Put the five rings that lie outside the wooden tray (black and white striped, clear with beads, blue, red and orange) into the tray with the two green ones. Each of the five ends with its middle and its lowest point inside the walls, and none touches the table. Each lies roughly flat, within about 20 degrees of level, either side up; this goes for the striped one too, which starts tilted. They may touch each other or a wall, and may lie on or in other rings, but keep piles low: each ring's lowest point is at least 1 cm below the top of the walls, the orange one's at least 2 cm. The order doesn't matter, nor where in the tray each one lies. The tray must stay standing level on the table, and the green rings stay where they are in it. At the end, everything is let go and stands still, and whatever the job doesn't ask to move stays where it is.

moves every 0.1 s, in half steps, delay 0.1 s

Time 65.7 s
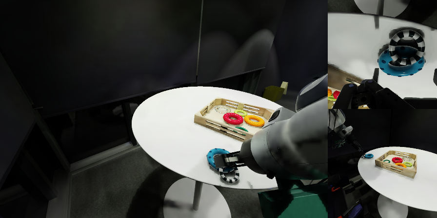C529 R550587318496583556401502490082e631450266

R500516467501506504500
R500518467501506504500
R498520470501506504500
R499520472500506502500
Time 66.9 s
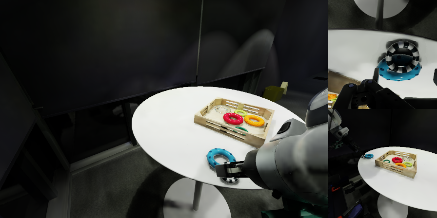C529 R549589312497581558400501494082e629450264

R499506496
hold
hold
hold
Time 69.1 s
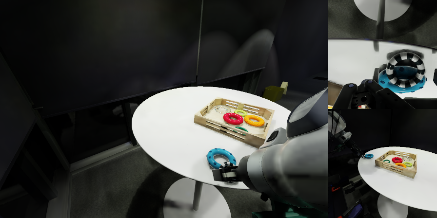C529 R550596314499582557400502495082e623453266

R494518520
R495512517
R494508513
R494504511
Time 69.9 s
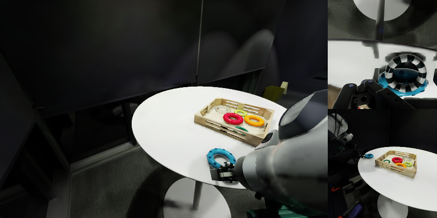C529 R549599317498582557400502494082e620454267

hold
hold
R497500496
R497500494
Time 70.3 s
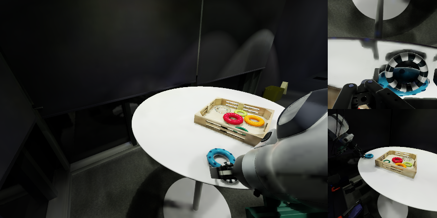C529 R549599318497582558400501495082e620454268

hold
hold
hold
hold
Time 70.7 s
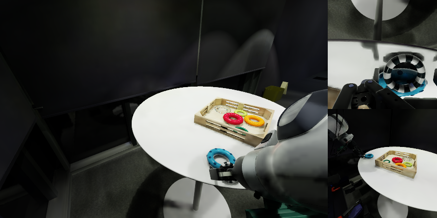C529 R548599317497582558400500494082e620455268

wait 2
R502498502502500500460
R502498502502500500460
R502498502502500500460
R502498502502500500460
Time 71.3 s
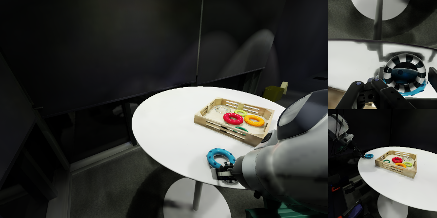C529 R548599317497582558400500494061e620455268

R502498502502500500460
R502498502502500500460
R502500500500500500460
hold
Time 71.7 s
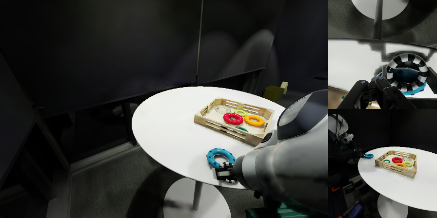C529 R548599317497581558400500494061e620454268

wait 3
R505472507
R511446516
R521430537493494497490
R533422553487490494490
R546432568480486494490
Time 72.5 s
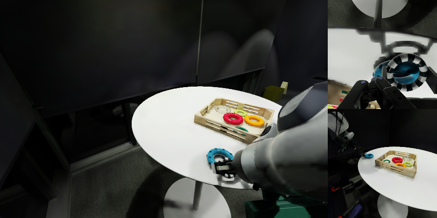C529 R549593322497582558400501493061e624453269

R553444573475484495490
R555462575473482495490
R553472573473480497490
R549480572475480497490
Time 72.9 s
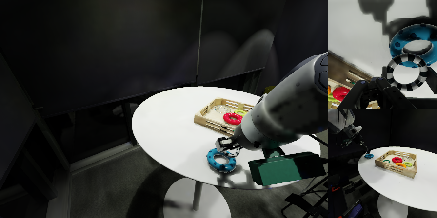C529 R555587333497587550401504487061e631450271

R545484573475480497490
R543486573477480498490
R541486575477478498490
R538486580477478498490
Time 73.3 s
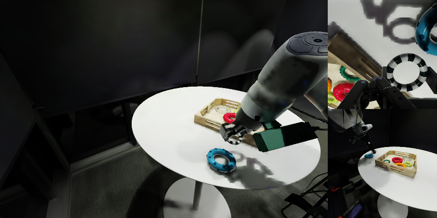C529 R562587345497592539402506479061e635450274

R537486584479478498490
R532486590480480500490
R528488592482480500490
R529492594481480498490
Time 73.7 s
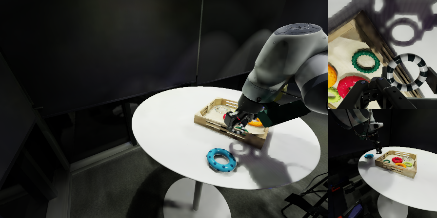C529 R570585357496596528405505470061e637450278

R529496594480480494490
R529496594478480494490
R527496595478480494490
R525500595478480494490
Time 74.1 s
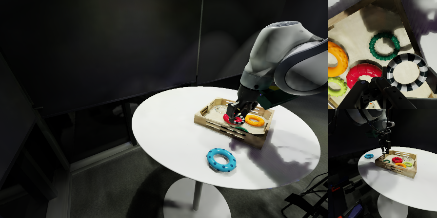C529 R577584369497598518408504462061e636452283

R525502595479480496490
R521510588479482496490
R518514582479484498490
R512520571484486499490
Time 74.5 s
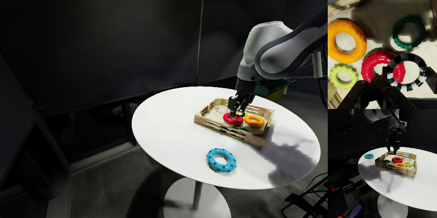C529 R583584381500600508411503454061e635455291

R506522562486488501490
R499518545490492502490
R497518535492494502490
R496518529494496503490
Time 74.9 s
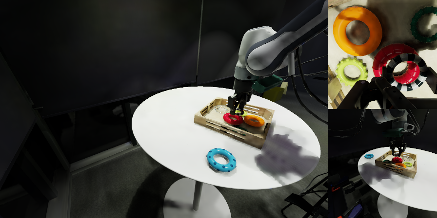C529 R586588388501600502413502450061e633460298

R494514524496496503490
R494514522
R493514518
R493514518
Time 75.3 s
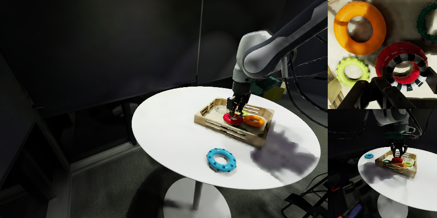C529 R587591390502600501414502449061e632462301

R493508516
R493510516499498506490
R493510516499498506490
R491510516501498506490
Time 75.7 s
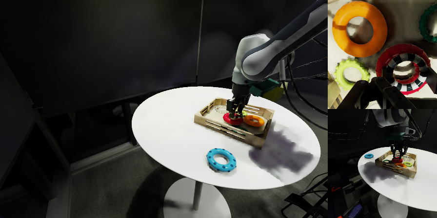C529 R587593390503600500414502449061e631463302

R491506518501498506490
R489502518501498506490
R489500518502498508490
R489498518502498508490
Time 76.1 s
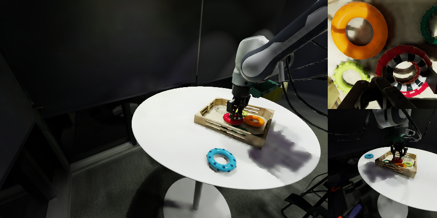C529 R587595390503600499414502449061e631463302

R489496518504498507490
R491498516
R494498509
R494500503
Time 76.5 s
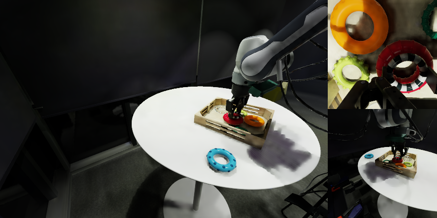C529 R586594392500600500414500449061e631464303

hold
hold
hold
hold
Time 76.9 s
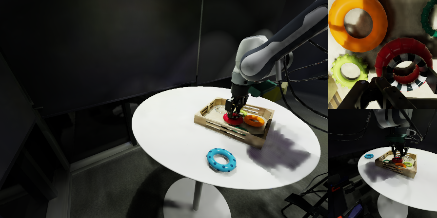C529 R586594392499600501414500448061e631464303

hold
R502500500500500498516
R502500500500500498516
R502500500500500498516
R502500500500500498510
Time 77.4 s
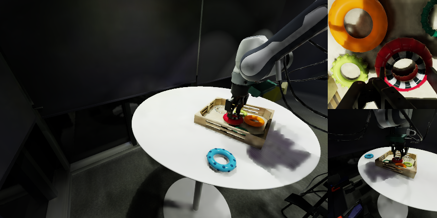C529 R586594392499600501414500448071e631464303

hold
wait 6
R495472487
R489446474
R478436451
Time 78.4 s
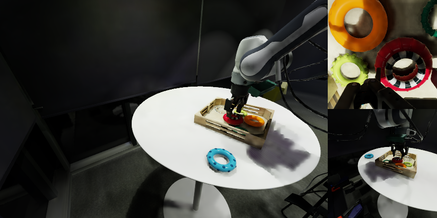C529 R585594392500600500415500448077e631464303

R470432432
R467446413500500500472
R466462401500498500472
R469478394498498500475
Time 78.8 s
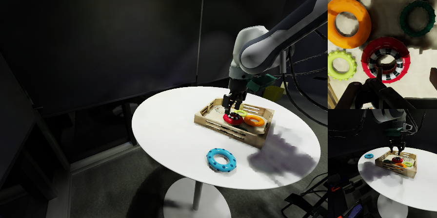C529 R578586385500600500415500447064e631460297

R473486393500500500485
R473492395500500500495
R474492397
R472494399502500502500
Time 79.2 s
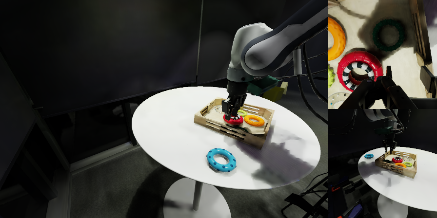C529 R572586371501600498416500445049e631457291

R471494402
R471494404505498503500
R469494404505498503500
R469494406505498503500
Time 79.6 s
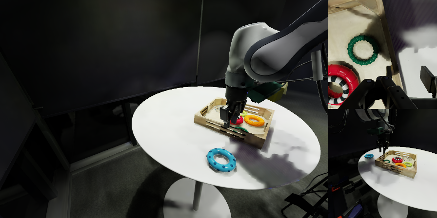C529 R566586360502600498417500444049e631455287

R469496406505500505500
R485494432505500505500
R488496437505500503500
R491496445
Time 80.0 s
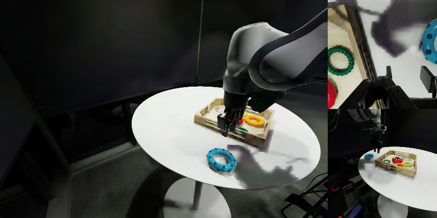C529 R560587349502600498418500443049e630454283

R489498445
R493496454505502505500
R496498460505502505500
R499498465
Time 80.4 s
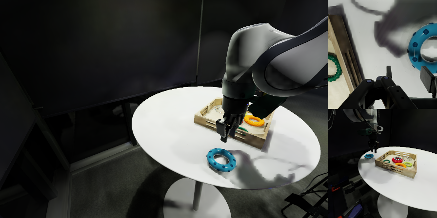C529 R557587342502600498418500442049e630453282

R500500467
R500500469
R500500469503500504500
R501500471
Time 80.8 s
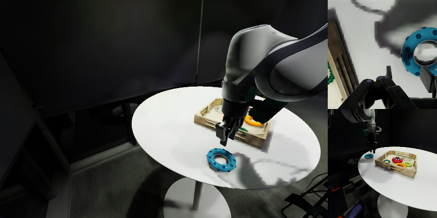C529 R555588339502600498418500442049e630453281

R501500471
R499500476
R502498479
R505498485
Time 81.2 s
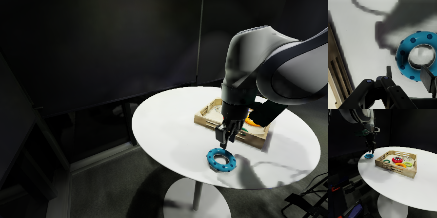C529 R554589337502600498419500441049e629453281

R506496489505502503500
R508496488505502503500
R506496489503502504500
R508496488
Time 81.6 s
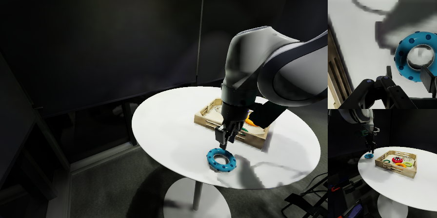C529 R554589336501600499419500442049e629453280

R507494493
R505494495
R502494498
R500498500
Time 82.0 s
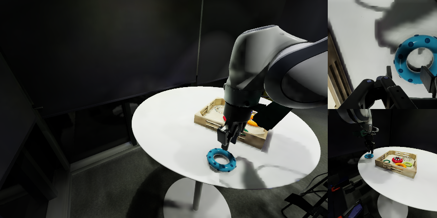C529 R555589335500600500419500442049e631452279

hold
hold
hold
hold
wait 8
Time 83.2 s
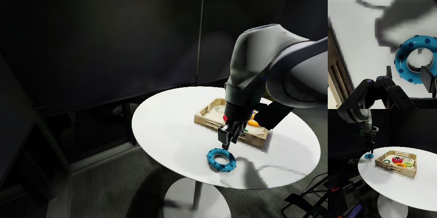C529 R556588335500600500418500442049e631452279

hold
R496500501
R496498503
R496498503
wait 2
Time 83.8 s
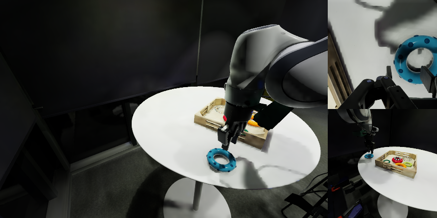C529 R555588335500600500418500442049e631452279

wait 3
R502512498
R502524498
R502536498
R502542500
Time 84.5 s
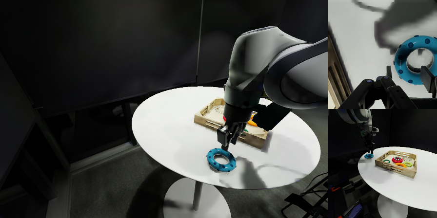C529 R555590335500600499418500442049e630453280

R502542500
R502538502
R502530502
R502524502
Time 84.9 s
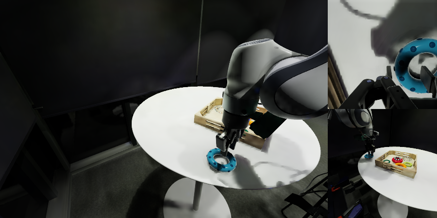C529 R555596334500600498418499442049e627455282

R503522504
R503520504
R503520504
R503514504
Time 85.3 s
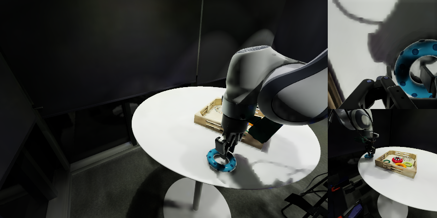C529 R555599334500600498418499442049e626456284

R503508506
R503504506
R503500506
R503500506
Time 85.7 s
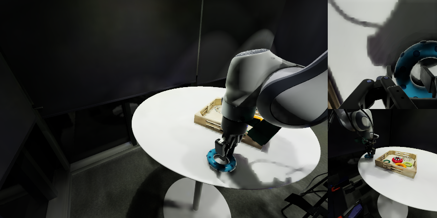C529 R555600334500600498418499442049e625456284

R503500506
R505500505
R505500503
R507502503
R506502501
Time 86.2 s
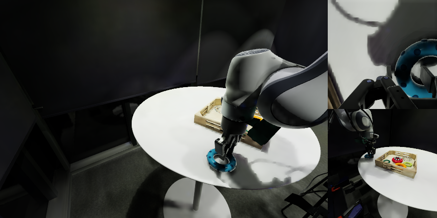C529 R555600335500600499419499442049e625456284

R506502499
R504500497
hold
hold
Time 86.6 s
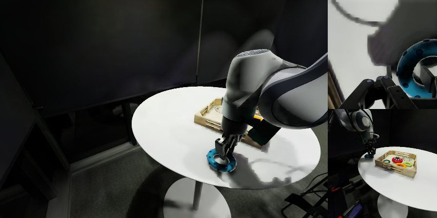C529 R555601335500600499419500442049e625456285

hold
hold
R500498498502500500460
R500498498502500500460
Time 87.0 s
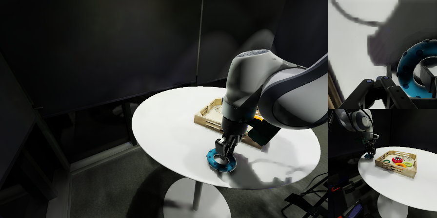C529 R555601335500600499418500442047e625456284

R500498498500500500460
R500498498500500500464
R502498500500500500470
R502498500500500500470
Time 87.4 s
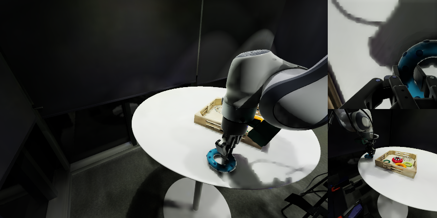C529 R555601335500600500418500442030e625456284

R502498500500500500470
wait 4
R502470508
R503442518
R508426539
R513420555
